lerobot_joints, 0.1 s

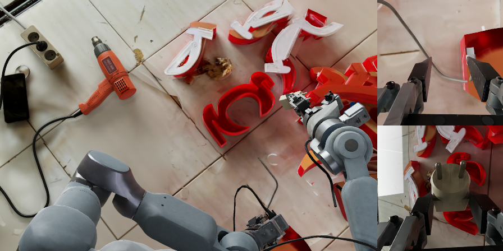R joints -24 61 -21 86 123 -23 47, 589 -14 279, 43 48 -77, -22 -77 -60, 39. L joints 37 -75 61 -94 -78 22 -64, 296 -132 115, 44 -24 -86, -47 -88 0, 42. Camera 111 34 1451, 24 13 -96, 49 -87 0
{"right_j1.pos": -24.0, "right_j2.pos": 60.6, "right_j3.pos": -21.3, "right_j4.pos": 86.0, "right_j5.pos": 122.6, "right_j6.pos": -23.3, "right_j7.pos": 46.9, "right_grip.pos": 38, "left_j1.pos": 36.6, "left_j2.pos": -75.3, "left_j3.pos": 60.6, "left_j4.pos": -94.3, "left_j5.pos": -77.9, "left_j6.pos": 21.6, "left_j7.pos": -64.3, "left_grip.pos": 41}

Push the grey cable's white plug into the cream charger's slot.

{"right_j1.pos": -24.0, "right_j2.pos": 60.4, "right_j3.pos": -21.5, "right_j4.pos": 86.2, "right_j5.pos": 122.6, "right_j6.pos": -23.2, "right_j7.pos": 46.7, "right_grip.pos": 0, "left_j1.pos": 38.1, "left_j2.pos": -78.1, "left_j3.pos": 61.2, "left_j4.pos": -91.2, "left_j5.pos": -76.5, "left_j6.pos": 19.4, "left_j7.pos": -65.0, "left_grip.pos": 36}
